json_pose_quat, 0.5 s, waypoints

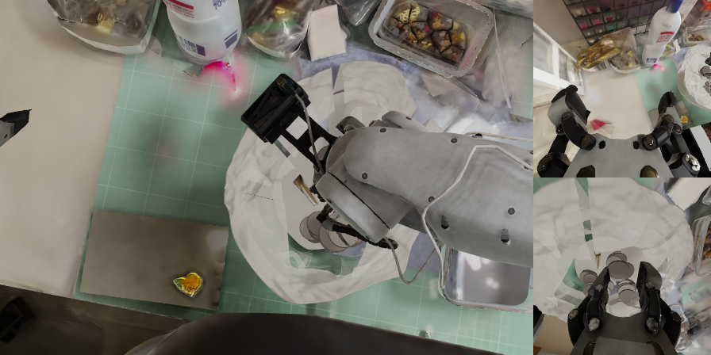R 395 -24 55, 25 14 -96, 84 -52 14, 48. L 360 351 233, 80 -20 -56, -25 -97 0, 120. Camera 184 22 1030, 17 3 -98, 19 -98 0
{"right": {"position": [0.395, -0.024, 0.055], "rotation": [0.002, 0.861, 0.488, 0.144], "gripper": 0.048}, "left": {"position": [0.360, 0.351, 0.233], "rotation": [0.057, 0.876, -0.113, 0.465], "gripper": 0.120}}

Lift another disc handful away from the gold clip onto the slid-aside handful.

{"right": {"position": [0.400, -0.029, 0.046], "rotation": [0.002, 0.875, 0.462, 0.146], "gripper": 0.042}}
